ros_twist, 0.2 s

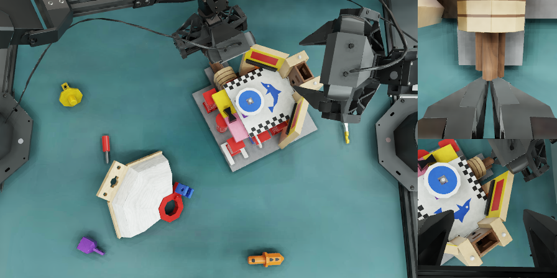R 74 -147 254, 35 59 -73, 93 -10 36, 63. L 195 -14 28, -22 -12 -97, -46 89 0, 0. Camera -158 14 784, 21 -3 -98, 0 -100 3

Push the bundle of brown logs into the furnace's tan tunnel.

right_twist: {linear: {x: 0.000, y: 0.000, z: 0.000}, angular: {x: 0.00, y: 0.00, z: 0.00}}
right_gripper: {position: 0.063}
left_twist: {linear: {x: -0.020, y: -0.009, z: 0.001}, angular: {x: 0.02, y: 0.00, z: 0.01}}
left_gripper: {position: 0.000}
